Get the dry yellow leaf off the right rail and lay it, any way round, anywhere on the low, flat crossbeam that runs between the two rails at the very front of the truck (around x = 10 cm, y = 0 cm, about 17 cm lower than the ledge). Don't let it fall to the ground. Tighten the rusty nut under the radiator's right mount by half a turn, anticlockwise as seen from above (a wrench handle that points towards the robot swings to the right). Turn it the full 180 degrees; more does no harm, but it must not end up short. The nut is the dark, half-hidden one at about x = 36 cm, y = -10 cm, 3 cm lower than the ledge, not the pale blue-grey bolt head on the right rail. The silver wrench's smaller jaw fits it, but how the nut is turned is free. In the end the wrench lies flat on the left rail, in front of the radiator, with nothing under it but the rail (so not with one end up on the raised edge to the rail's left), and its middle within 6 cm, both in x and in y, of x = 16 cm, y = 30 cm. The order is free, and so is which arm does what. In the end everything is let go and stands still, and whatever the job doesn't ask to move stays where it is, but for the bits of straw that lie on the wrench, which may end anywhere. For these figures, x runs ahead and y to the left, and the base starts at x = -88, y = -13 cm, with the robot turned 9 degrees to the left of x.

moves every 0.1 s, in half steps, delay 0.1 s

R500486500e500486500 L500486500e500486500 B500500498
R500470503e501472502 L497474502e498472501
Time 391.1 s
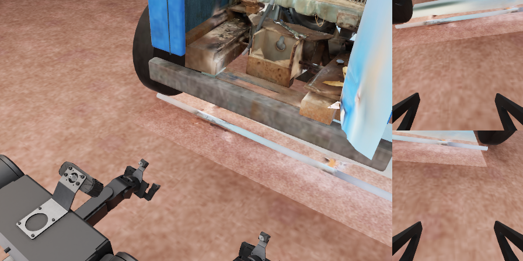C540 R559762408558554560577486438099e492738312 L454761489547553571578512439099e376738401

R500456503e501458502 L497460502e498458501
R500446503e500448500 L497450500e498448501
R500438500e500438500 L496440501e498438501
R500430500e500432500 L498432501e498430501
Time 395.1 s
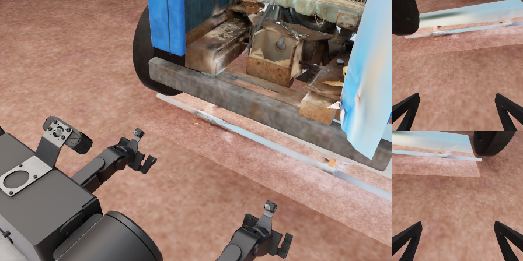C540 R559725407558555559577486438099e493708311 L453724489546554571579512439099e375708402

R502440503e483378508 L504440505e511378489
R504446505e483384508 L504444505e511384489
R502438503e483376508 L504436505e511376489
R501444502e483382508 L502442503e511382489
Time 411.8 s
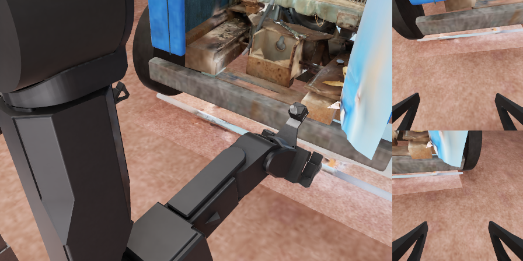C540 R554627383564557551568489427081e480609295 L439643472542565564578510438099e364610387

R488488451501508502500 L461526459491500502500
R490484457504508502494 L463516468495498504500
R488478449505510504494 L459516463494498505500
R483476429502512503500 L447528448489498506500
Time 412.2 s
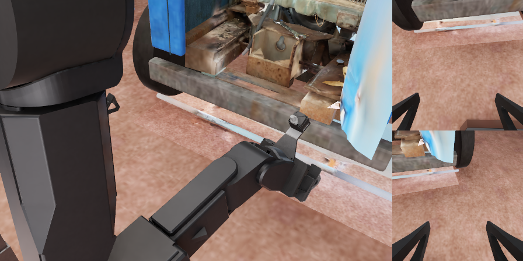C540 R552626372566558547563491423075e473608288 L433649464540569560578508438099e359608380

R488486451501508502500 L458522462492500503500
R490482457503508500493 L462518467495500504500
R487480447504510502493 L459518463492500503500
R483478429502514503500 L447530448489498506500
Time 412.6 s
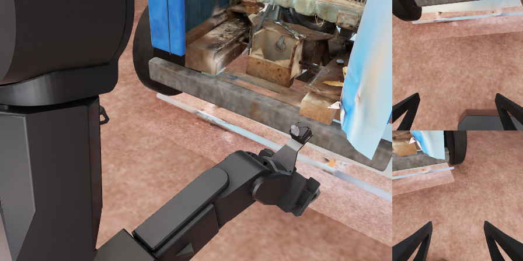C540 R549623362568559543558492419068e467605282 L426654456538573556578506438099e354606374

R488488451502510503500 L457520465494498505500
R491482459504508502493 L463516468494500505500
R487480444504510502493 L459518463492500503500
R484478427501512502500 L447530448489500506500
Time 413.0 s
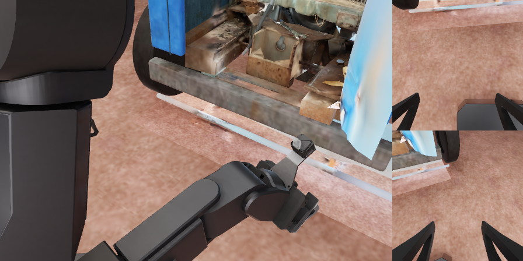C540 R547621351570560539553495415061e461602276 L419659448536578552578505438099e349604369

R488486451501508502500 L456522463492498506500
R493482458503508500493 L463520468492498503500
R488480446504510502493 L458524462492498503500
R482478428501512502500 L443536443488500507500
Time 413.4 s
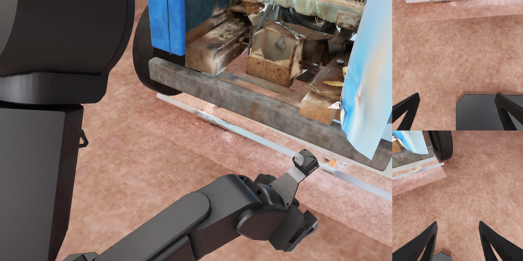C540 R544619340571562535547496412055e455598270 L413663441534580549579504438099e345601364

R488486451500508500500 L454528457489500506500
R490484457501508502494 L456528466492498506500
R488480446504512502494 L452530461492498506500
R485478428501514502500 L438542439486498508500
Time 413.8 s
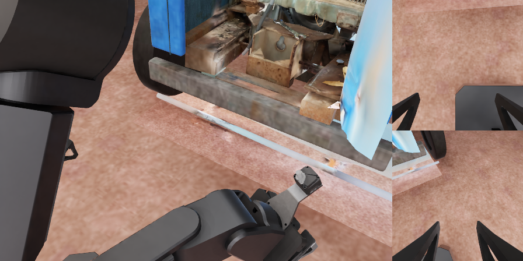C540 R541617330572563531542498409048e449592264 L407668433532583545579503438099e342598360

R488486451500508503500 L452532454488500507500
R491482456500508500493 L455528461489500506500
R488480446503510500493 L452528461491498505500
R485482431501512502500 L438536447487498510500
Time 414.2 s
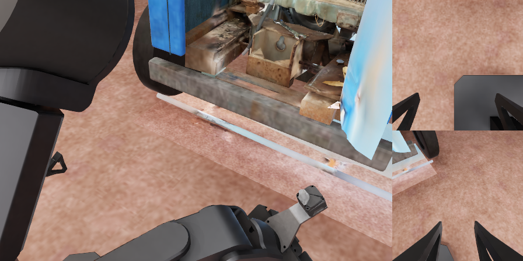C540 R539615319572564527535499406042e443587260 L400673425530587540579501438099e339595356

R488488449498510501500 L449530454489498509500
R497488482 L461522467491498505500
R500490500 L466518473492500503500
R502492503 L461520469494500505500
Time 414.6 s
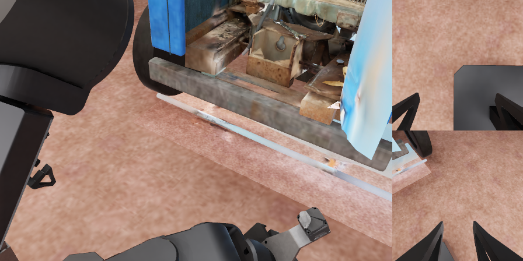C540 R537614311572565522531499405040e438582256 L394678418527590535579500439099e337592354

R502492503 L462518471494498505500
R501492502 L469516476494498505500
R501492502 L474512482495498504500
R502492503 L477510483495500504500
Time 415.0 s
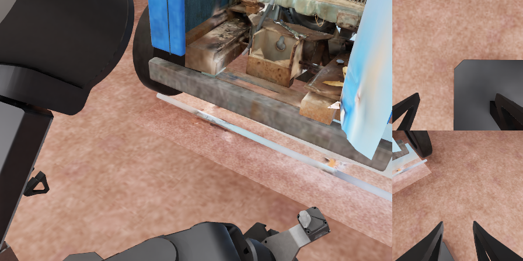C540 R537614311573565522531499405040e438582256 L390681414526591533579500439099e335591353

R502492503 L474510480495500504500
R502492503 L474510482495498504500
R501492502 L473512481495498504500
R501494502 L479508486
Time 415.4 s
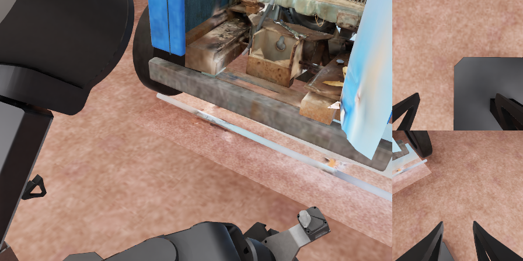C540 R537614311573565522531499405040e438582256 L388682412525591532579500439099e335591352

R503494500 L481506489
R501496502 L485504491
R502494499 L485502491
R502496499 L485502491
R503494500 L485502494
R503496500 L487502493
R503494500 L487502493
R502496499 L487502493
R502496499 L487502493
R502496499 L487502493
R503496500 L488502494
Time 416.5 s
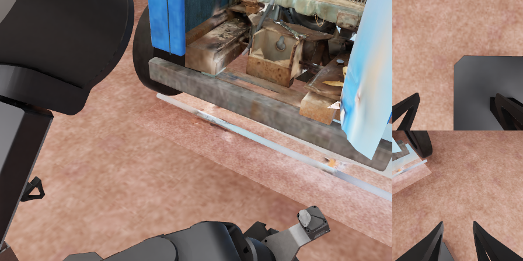C540 R537614311573565522531499405040e438582256 L387683411524592531579500439099e335590352

R503496500 L490502497
R500496500 L493500501
R500496500 L496498501
hold
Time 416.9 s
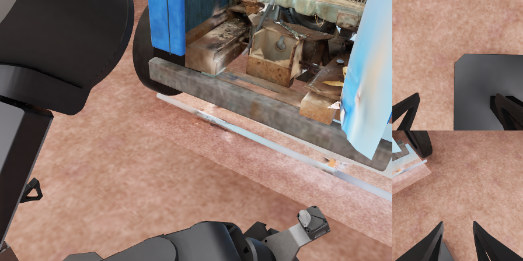C540 R537614311573565522530499405040e438582257 L386683411524592531579500439099e334590352

R501496502
R500496500
R500496500 B505502501
R502496499 B510504502
R503496500 B514506503
R501496502 B518507503
B519508503
B520508504
